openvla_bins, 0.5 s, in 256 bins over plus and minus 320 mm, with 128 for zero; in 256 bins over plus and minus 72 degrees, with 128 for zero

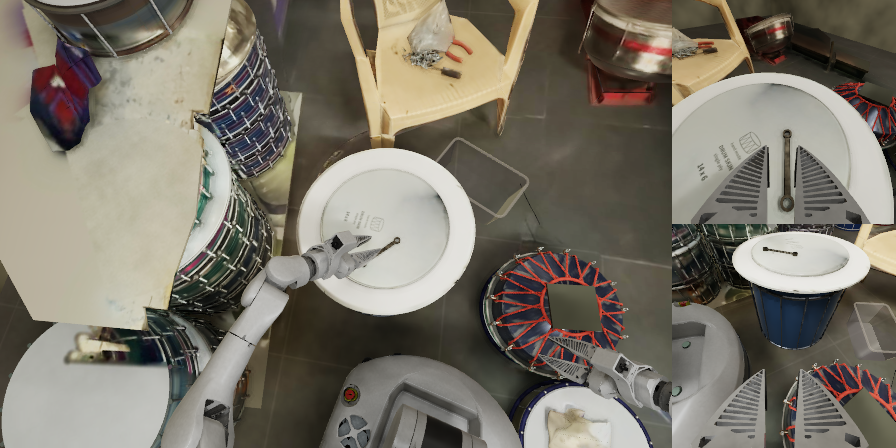R 536 314 1004, -43 -8 90, 58 -79 21, 42. L 98 60 1116, 68 -17 71, 56 75 -35, 35. Base. Camera 1204, -8 -32 -94

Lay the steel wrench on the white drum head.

128 128 128 128 128 128 91 114 133 111 127 126 130 77 128 128 128
